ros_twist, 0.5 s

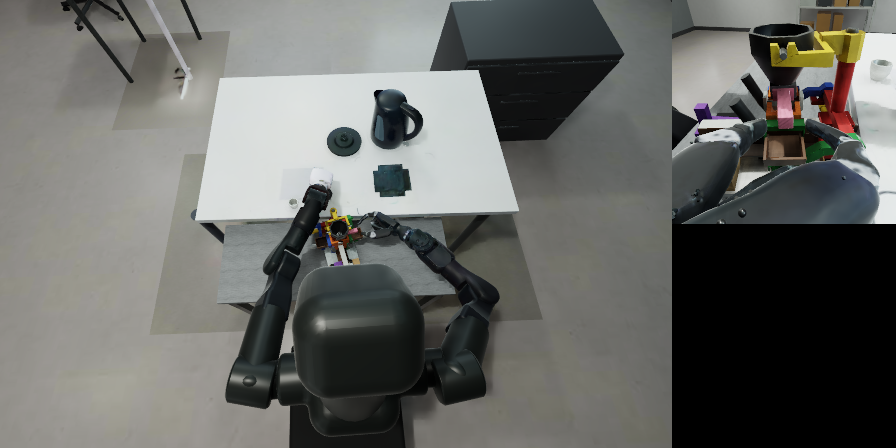R 466 -61 69, -21 94 -25, 98 22 -1, 32, tips -1 98 167, -3 152 182, -10 98 117, -31 99 119, -48 100 120. L 646 70 47, 7 18 -98, 94 -33 0, 45, tips -7 105 159, -6 173 168, 8 110 110, 33 113 109, 41 114 111. Camera 40 24 1092, 40 1 -92, -2 -100 -2

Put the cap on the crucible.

right_twist: {linear: {x: 0.000, y: 0.000, z: 0.000}, angular: {x: 0.00, y: 0.00, z: 0.00}}
right_gripper: {position: 0.036}
right_thumb: {thumb_x: 0.000, thumb_y: 0.000, thumb_z: 0.000}
right_index: {index_x: 0.000, index_y: 0.000, index_z: 0.000}
right_middle: {middle_x: 0.000, middle_y: 0.000, middle_z: 0.000}
right_ring: {ring_x: 0.000, ring_y: 0.000, ring_z: 0.000}
right_little: {little_x: 0.000, little_y: 0.000, little_z: 0.000}
left_twist: {linear: {x: 0.000, y: 0.006, z: -0.034}, angular: {x: 0.00, y: 0.00, z: 0.00}}
left_gripper: {position: 0.041}
left_thumb: {thumb_x: 0.000, thumb_y: 0.000, thumb_z: 0.000}
left_index: {index_x: 0.000, index_y: 0.000, index_z: 0.000}
left_middle: {middle_x: 0.000, middle_y: 0.000, middle_z: 0.000}
left_ring: {ring_x: 0.000, ring_y: 0.000, ring_z: 0.000}
left_little: {little_x: 0.000, little_y: 0.000, little_z: 0.000}
